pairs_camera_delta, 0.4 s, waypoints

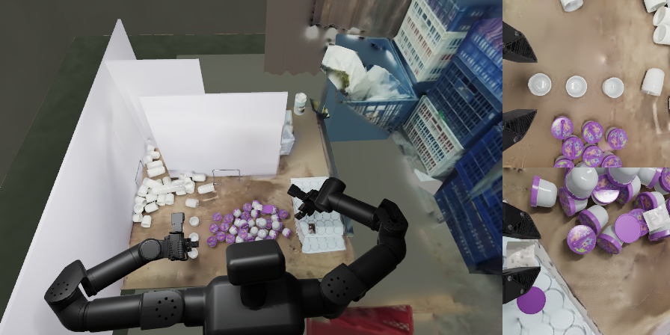R 239 221 1430, -21 39 90, 50 -74 44, 35. L -278 340 1260, -2 25 97, 99 -10 5, 59. Camera 1417, 0 -53 -85

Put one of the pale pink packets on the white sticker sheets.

R: position x=+36 y=+9 z=+26 rotation rx=-0.5 ry=+0.6 rz=+2.0 grip=-3 | L: position x=+0 y=+0 z=+0 grip=+1
